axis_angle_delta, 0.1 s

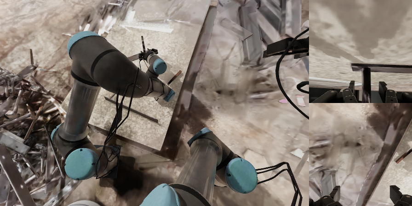R 371 -372 423, 47 -2 -88, 2 100 -1, 88. L 741 135 46, 79 40 -45, -46 89 -1, 48. Camera 60 -7 758, 37 6 -93, 6 -100 -5

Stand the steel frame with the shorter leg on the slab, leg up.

left position: -1.9 -1.0 1.2; rotation: 0.05 0.13 -0.99 0.1; gripper: 4.8
